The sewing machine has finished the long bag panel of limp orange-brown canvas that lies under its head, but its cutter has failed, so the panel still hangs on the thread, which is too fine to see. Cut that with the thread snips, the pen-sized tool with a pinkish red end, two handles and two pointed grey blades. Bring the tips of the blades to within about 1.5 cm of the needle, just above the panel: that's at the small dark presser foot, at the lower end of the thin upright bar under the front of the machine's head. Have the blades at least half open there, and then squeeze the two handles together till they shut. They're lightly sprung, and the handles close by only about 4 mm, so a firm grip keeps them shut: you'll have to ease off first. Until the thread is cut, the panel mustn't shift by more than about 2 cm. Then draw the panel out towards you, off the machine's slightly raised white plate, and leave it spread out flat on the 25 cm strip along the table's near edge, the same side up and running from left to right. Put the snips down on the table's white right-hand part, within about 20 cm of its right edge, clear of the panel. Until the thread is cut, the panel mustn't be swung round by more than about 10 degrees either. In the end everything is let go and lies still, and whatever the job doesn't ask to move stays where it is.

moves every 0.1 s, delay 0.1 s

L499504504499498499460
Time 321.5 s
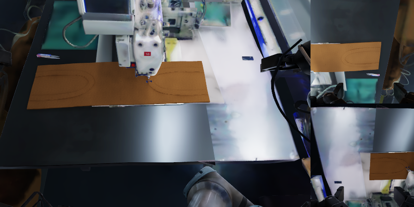C560 R588617346496589546400498495088 L406614340497587549400500495088

L497508509498497498460
L493519521495492496460
L489529533493487494490
L484544549490481490467
L480554561487476488482
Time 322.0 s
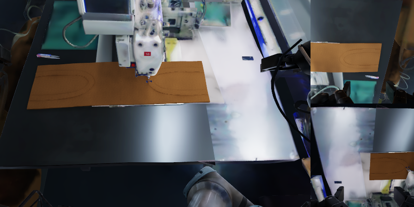C560 R588617346496589546400498495088 L404619345497589545401503487051

L476564571485472486500
L474569577484469485500
L473573580483468484500
L472574581483467484500
L472575582483467484500
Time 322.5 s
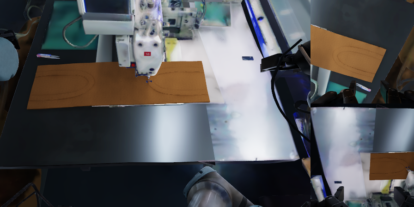C560 R588617346496589546400498495088 L396639367500595530411513457047

L472576582483467484500
L472576583483467484500
L472576583483467483500
L472576583483467483500
L472576582482467483500
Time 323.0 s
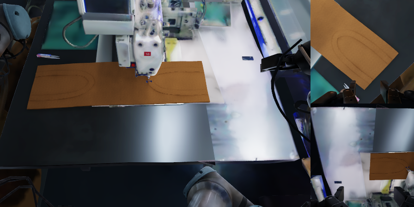C560 R588617346496589546400498495088 L387661392509599514434517427047

L472576582482467484500
L473576582482467484500
L473576582482467484500
L473576581482468484500
L476569574484470485500
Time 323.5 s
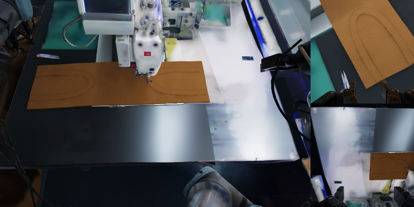C560 R588617346496589546400498495088 L379683417524597502466510407047

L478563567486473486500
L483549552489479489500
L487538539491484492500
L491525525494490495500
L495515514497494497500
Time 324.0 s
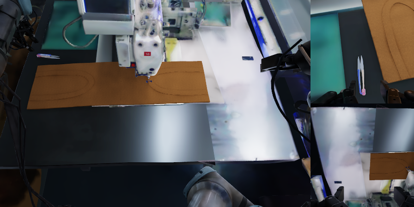C560 R588617346496589546400498495088 L373699434536593497490501401047

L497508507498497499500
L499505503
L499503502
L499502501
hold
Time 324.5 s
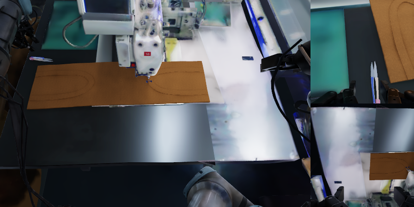C560 R588617346496589546400498495088 L372701436537593497492500400047

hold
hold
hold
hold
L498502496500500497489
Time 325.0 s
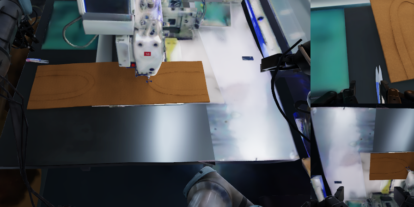C560 R588617346496589546400498495088 L372701436537593497492500400047

L496505493500499494489
L490512484499498487489
L486519476498498480490
L485519475498498480494
L486518477498498481500
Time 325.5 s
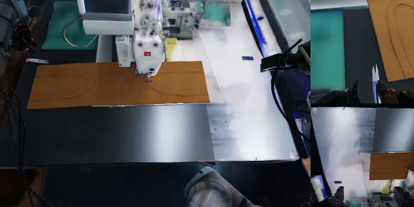C560 R588617346496589546400498495088 L369704432547588497494500400037

L490512483499498487500
L494508489499499491500
L497504494500499495500
L499503497
L500502498
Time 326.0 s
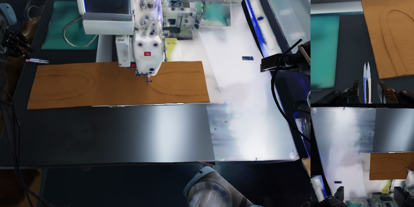C560 R588617346496589546400498495088 L367707428557582497495500400037

hold
hold
hold
hold
hold
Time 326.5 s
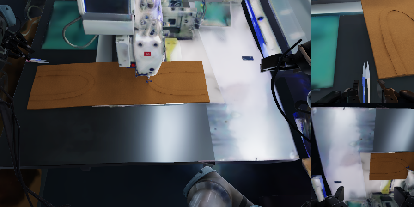C560 R588617346496589546400498495088 L367708427558582497495500400037

hold
L500498501
L500498501
L500498501
L503502501
L506506501
L509512500
L512517499
L510518499
L508517499
L505516500
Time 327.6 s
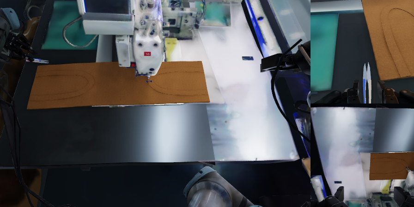C560 R588617346496589546400498495088 L369711428557582497495500400037

L503515500
L502513499499500500463
L502511499499500500463
L502508499499500500463
L501506499
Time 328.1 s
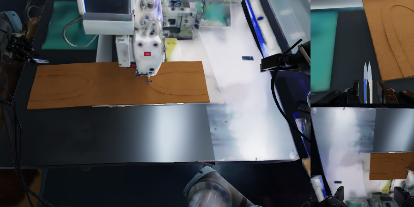C560 R588617346496589546400498495088 L370714428557582497495500400029

L501505499500500500470
L501504499500500500485
L501504499500500500488
L501504498499500500488
L501504498499500500488
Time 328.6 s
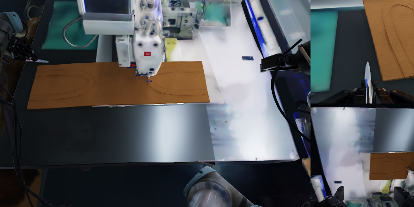C560 R588617346496589546400498495088 L370714428557582498495501400012

L501504498
L501504498
L501504498
L500504498
L500504498
L500504498
L500504498
L500504498
L500504498
L500504498
L500504498
L500504498
L500504498
L500504498
L500504498
L500504498
L500504498
L500504498499500500514
L500504498499500500512
L500504498499500500512
L500504498499501500512
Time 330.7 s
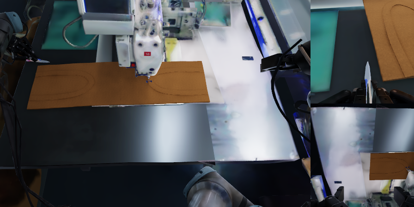C560 R588617346496589546400498495088 L370714428557582498495501400012

L500504498499501500511
hold
hold
hold
hold
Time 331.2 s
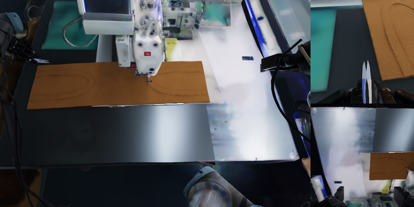C560 R588617346496589546400498495088 L370715427557582497495500400024

hold
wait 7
L500500500500499500476
L501500500500499500476
L501500500500500500476
hold
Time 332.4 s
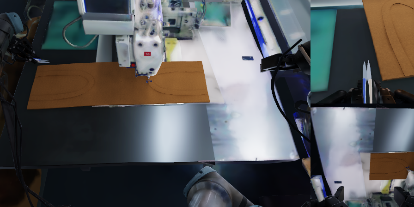C560 R588617346496589546400498495088 L370716427557582497495500400017

L500498500500500500483
L500498500500500500487
L500498500500500500487
L500498500500500500487
hold
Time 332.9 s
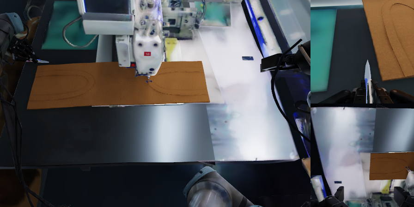C560 R588617346496589546400498495088 L370715427557582497495499400013

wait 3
L500495499
L500490497
L501477489
L503466481
L511467460500491500490
L518470441500484500490
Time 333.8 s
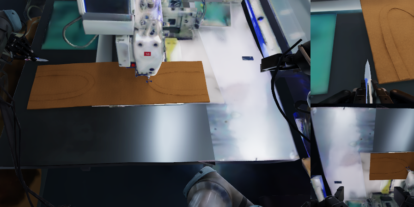C560 R588617346496589546400498495088 L371709425557582497495500400013

L525478424500476500490
L531484411500472500490
L538488404500469499490
L543491401500468499490
L554493406500466499490
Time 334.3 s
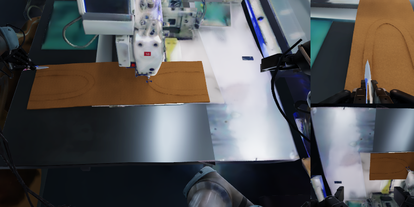C560 R588617346496589546400498495088 L380702401556582513522500402013

L565494412500466499490
L577496425500465500490
L586498435500464500490
L594500450500464500490
L599501462500465499490
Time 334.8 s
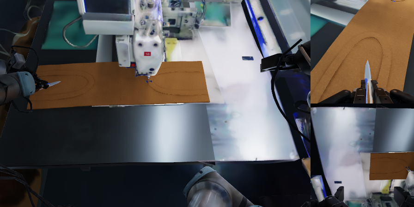C560 R588617346496589546400498495088 L403701379547583531555500417013

L603502473500466499490
L605503480501467499490
L606503485501468499490
L607503488501468499490
L607503490501468499490
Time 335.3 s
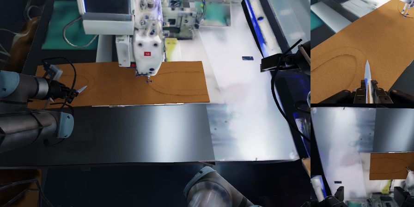C560 R588617346496589546400498495088 L435702374533583545580500440013

L607503491501469499490
L607503491501469499490
L607503491501469499490
L607503491501469499490
L608504491501469500490
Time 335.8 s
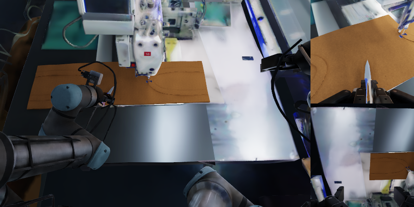C560 R588617346496589546400498495088 L467703372517583554595500470013

L601505494501471500490
L593505496501474500490
L580507504501479500490
L569509512501484501490
L552510514501489501490
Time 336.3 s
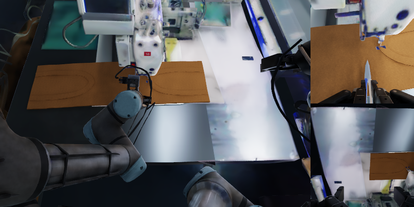C560 R588617346496589546400498495088 L496704373502582557600499497013

L539510515500492501490
L525508511500495501490
L514506507500497500490
L507504504
L503503502
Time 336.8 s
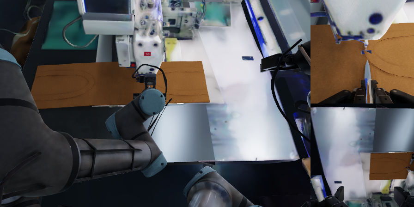C560 R588617346496589546400498495088 L505706377499582557600500503013

L501503501
L500502501
L499502500
hold
hold
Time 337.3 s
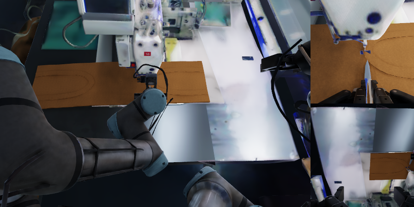C560 R588617346496589546400498495088 L506706377498582557600500503013

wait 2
L499502503
L498503507
L498506514
L497507521
L498508521
L499508520
L499508516
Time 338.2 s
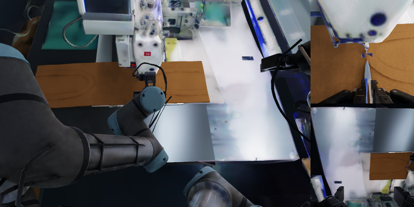C560 R588617346496589546400498495088 L504709381498582557600500503013

L500507513
L500505509
L501503506
L501501504500500500514
L501500502500500500510
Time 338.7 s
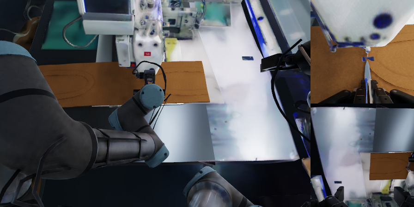C560 R588617346496589546400498495088 L504710384498582557600500504013

L501500502500500500510
L500500501500500500510
L500500501500500500509
hold
hold
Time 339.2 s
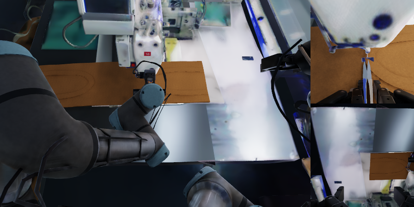C560 R588617346496589546400498495088 L504710385498582557600500504022

hold
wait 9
L500500500500500500477
L500500500500500500477
L500500500500500500477
hold
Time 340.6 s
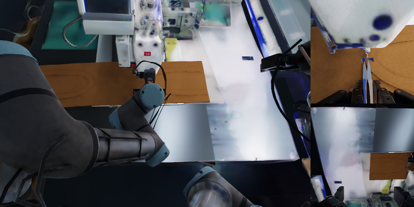C560 R588617346496589546400498495088 L504710385498582557600500504015

L500500500500500500485
L500500500500500500487
L500500500500500500487
L500500500500500500487
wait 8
L500496495
L500492490
L511487482500506500490
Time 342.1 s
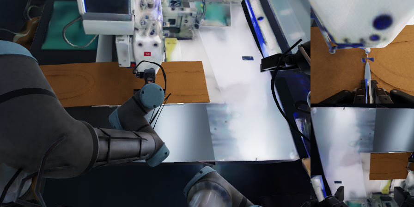C560 R588617346496589546400498495088 L504710384498582557600500504013

L522483476500513500490
L546481477500526500490
L566481479500537500490
L585485495500547500490
L598489511500553500490
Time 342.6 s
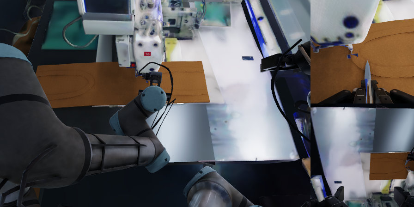C560 R588617346496589546400498495088 L516705378511582556598500481013

L605494522501556500490
L608496530501557499490
L611498530501553499490
L613499528501548499490
L613500523501539499490
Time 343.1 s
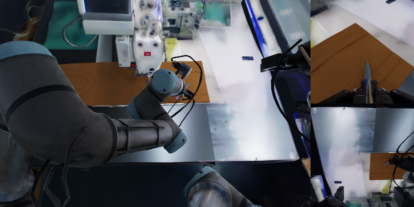C560 R588617346496589546400498495088 L548704386539582541572500430013

L614500518501531499490
L615501512500525499490
L616502507500522500490
L617502504500520500490
L616502502500519500490
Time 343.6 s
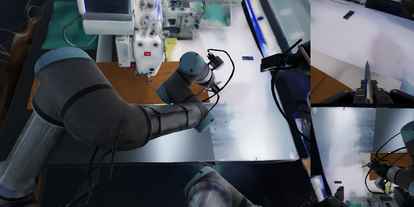C560 R588617346496589546400498495088 L583704392550582527548500412013

L611503501500518500490
L605504501500517500490
L590510500500513500490
L576516500500510500490
L560522499500506500490
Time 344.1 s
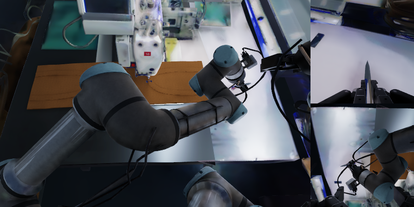C560 R588617346496589546400498495088 L614706393554582519532500405013

L548527499500504500490
L533526499
L521524499
L512517499
L506511499
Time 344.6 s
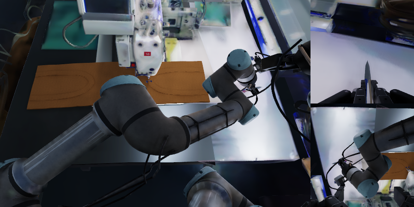C560 R588617346496589546400498495088 L625713394555582517529500404013

L504506499500500500519
L502503499500500500519
L502502499500500500519
L501501500500500500519
L501501500500500500518
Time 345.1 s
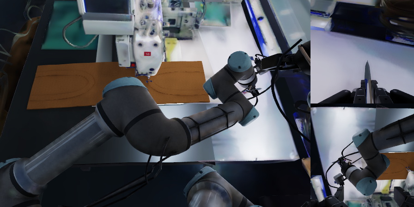C560 R588617346496589546400498495088 L626715394555582517529500404028

hold
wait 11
L500493500
L500487500
L489473500
L479459500
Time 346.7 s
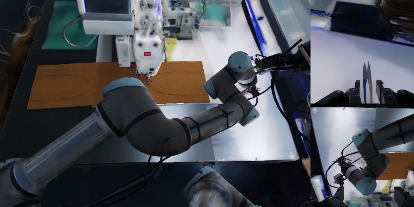C560 R588617346496589546400498495088 L626714393554582517529500404032

L454459495500501501508
L431462490500502503508
L412471484499503504508
L399479479499503506508
L392486476499504506505
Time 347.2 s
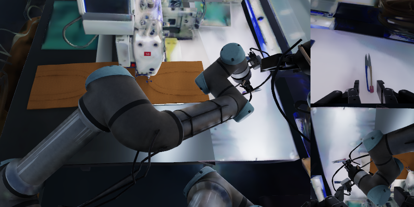C560 R588617346496589546400498495088 L609703390552584515528500404040

L388490475498504507500
L386492474498504507500
L386493473498504507500
L386494473498504507500
L386494473499504507500
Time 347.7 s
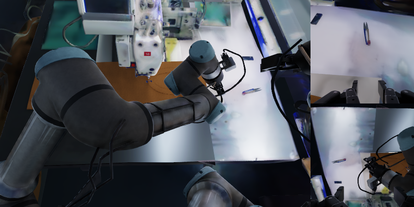C560 R588617346496589546400498495088 L575701382546588511524500403040

L386495475499504507500
L385496476499504508500
L385497478499504508500
L384498480498504508500
R498505502499503501460 L384500482498504508500
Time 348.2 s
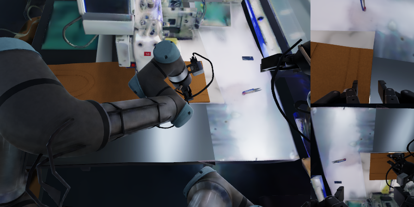C560 R588617346496589546400498495088 L541700374539592508519500402040

R496510504498506501460 L384501484498504509500
R489525509496515503460 L384502487499504509500
R484539514494522505490 L384503489499504510500
R475558520492533508462 L383504491499504510500
R469573525490542510478 L383505493499504510500
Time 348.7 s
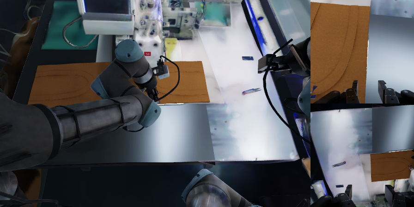C560 R585623348499590543401495509047 L506701369530595505515500401040

R463584529488549511493 L383506495499504510500
R460591532487553512493 L383507496499504510500
R457595533486556512500 L383507496499504510500
R456597533485557512500 L383507496499504510500
R456598533485557512500 L383507496499503510500
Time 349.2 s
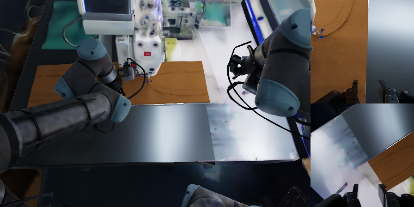C560 R574649357506596528420488559040 L471703367520598503511500401040

R455599533485557512500 L383507496499503510500
R455599533485557512500 L383507497499503510500
R456599533485557512500 L383507497500504510500
R459592531486551510500 L384507497500504510500
R463586528488546509500 L384507497499504510500
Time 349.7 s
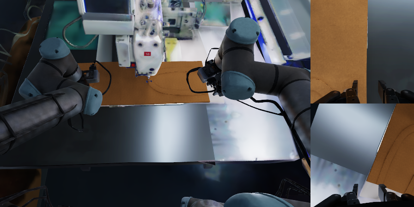C560 R561679367504600508469494595040 L436705366510599501507501400040

R468578525491532506500 L394506496499503509500
R472573523495521504500 L404505496499503508500
R478559518497511502500 L425504497499502506500
R483547514499505501500 L443503499500502505500
R489531509 L463502499500501503500
